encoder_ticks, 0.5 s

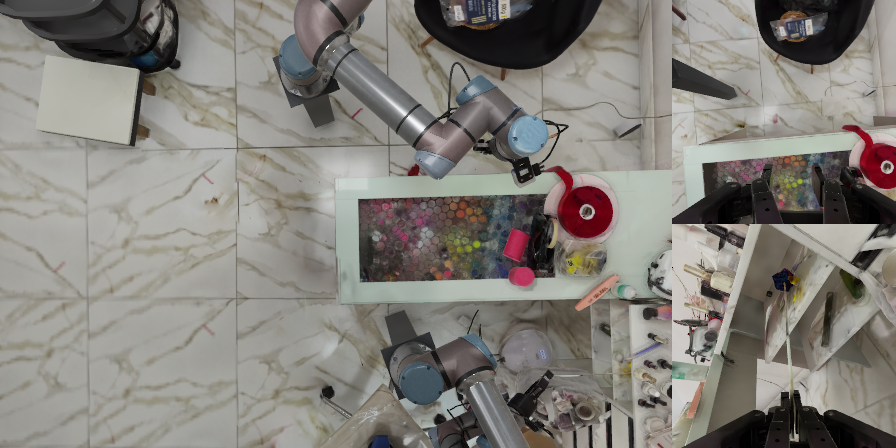R joints 5 -38 146 -165 -27 128, 388 -672 -88, 86 33 -38, -25 -39 -89, 6. L joints 27 -81 72 -80 -90 52, 366 44 402, 0 0 -100, 91 -42 0, 43. Camera 0 10 1981, -4 0 -100, 94 -35 -4
2104,1616,3709,167,1739,3509,6,2351,1122,2862,1137,1030,2640,43

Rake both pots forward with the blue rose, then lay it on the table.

2030,1577,3744,270,1690,3396,0,2351,1122,2862,1137,1030,2640,44
